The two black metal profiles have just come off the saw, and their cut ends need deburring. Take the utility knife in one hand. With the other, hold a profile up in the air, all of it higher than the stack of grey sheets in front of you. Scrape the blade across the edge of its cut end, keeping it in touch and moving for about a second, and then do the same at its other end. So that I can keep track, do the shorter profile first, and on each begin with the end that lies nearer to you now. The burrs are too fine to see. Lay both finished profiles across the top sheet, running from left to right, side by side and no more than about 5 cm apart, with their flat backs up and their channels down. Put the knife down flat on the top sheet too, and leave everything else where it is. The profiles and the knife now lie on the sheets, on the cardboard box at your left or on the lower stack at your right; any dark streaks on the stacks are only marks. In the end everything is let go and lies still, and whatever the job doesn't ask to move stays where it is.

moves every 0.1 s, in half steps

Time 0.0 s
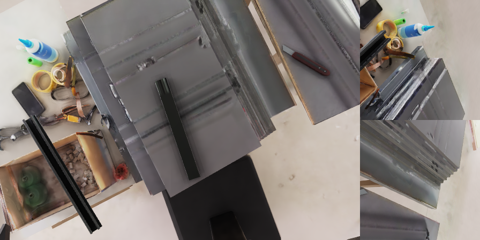C587 R618673288437558552564501577107e630681193 L370669200513556582598502483107e421676112

R500508504498500499460 L517506511499510502462
R499516506499498497460 L532510521499518506463
R498532512497498496460 L556520539500534509471
R498542517496498495479e519486485 L576524549498546512490
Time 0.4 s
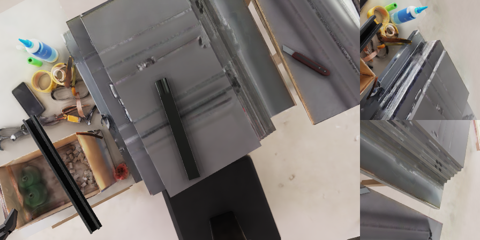C587 R618677291437559551563501577064e630681193 L379672205524558578593507465071e421676113

R494552520496498495492e524482485 L588530556497552514500e482480500
R498558517493496492500 L596530562496556516500e473472504
R495562518493496492500 L596536558493558517500
R494558520495496493500 L599532557496560516500
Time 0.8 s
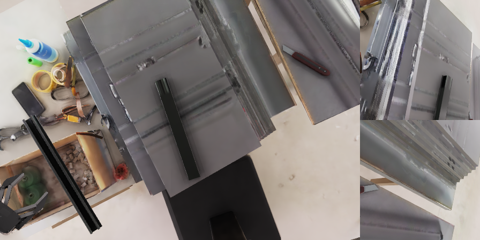C587 R617688295439564547562500579059e632679192 L399678217547563562570516431070e416671115

R494558520494496495500 L598528554498560517500
R496558520495496493500 L598526554498560517500
R496556520497496494500 L595522552498558517500e453448559
R495556518497496494500 L592520548498556517500e458452571
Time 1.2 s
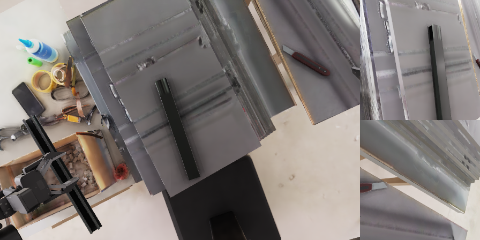C587 R616700299441568543559500580059e631679194 L419684228561570538533521408070e408665127

R495556518495498493500 L588520544497556519500
R495556518495498493500 L590516548498558517500
R494556520496496495500 L593510551501558516500
R495556518496496495500 L594506549503558515500e514502616
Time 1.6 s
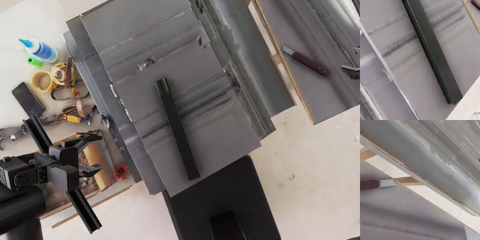C587 R615711302443572540558500582059e630679197 L438689235561579509489520403070e408665147

R496552516495498493500 L589506545502554513500e516490608
R494548515497498494500 L579506539500548513500
R494546515497496494500 L580506537501548514500
R495550513496496495500 L583506535501550514500
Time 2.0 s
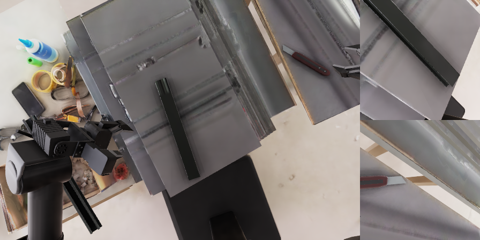C587 R614722305446575537556500583059e628679201 L454692242553584488453517413070e414664167

R494550515497498494500 L585508531500550513500e525448599
R494552515497498494500 L581506531499552515500
R493556514496496495500 L583506532500554518500
R494560515494496495500 L591506532500558518500
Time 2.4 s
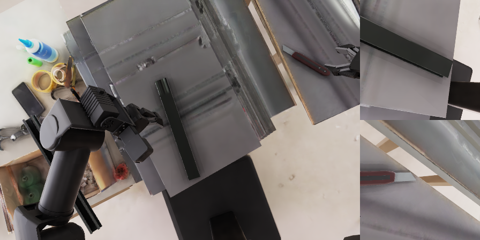C587 R613733308448579533554500584059e626679206 L472695247536588470423510437070e422654187

R493554514497498494500 L584506526500554518500
R493548514497498494500 L574504523501548519500
R493536510 L553502519500534513500
R495524509 L538500513500524509500
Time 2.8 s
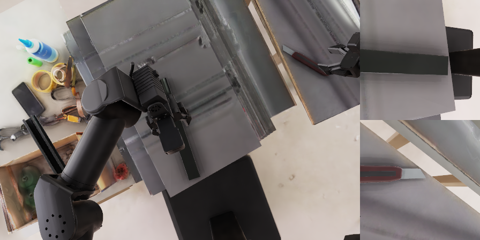C587 R612742310450581531553500585059e622679211 L486696251517590461407502463070e437644203

R498512504 L516500508501512507500
R500506500 L505500503
R500500500
hold
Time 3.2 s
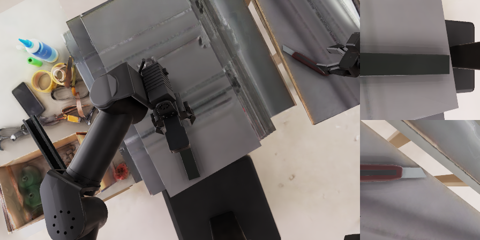C587 R612743310450581531553500585059e622679211 L487696251514591461406500467070e440642205

hold
L500518496502500501500
R500500500500498500500 L501536489506500501500
R490514493 L496560486510500503500
R482528486500498500500 L489576487512500504500e479502489
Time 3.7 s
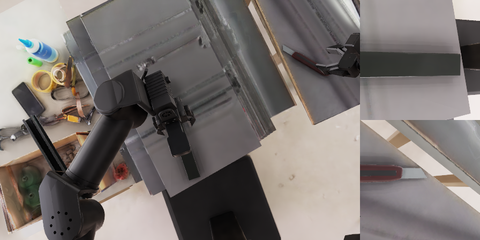C587 R611744310450581531553500585059e621680212 L487705250513593467406501466070e438644203

R474548493 L495576484505500503500e489502494
R475556505 L492566485
R483552507 L500554491
R491544504 L502550492
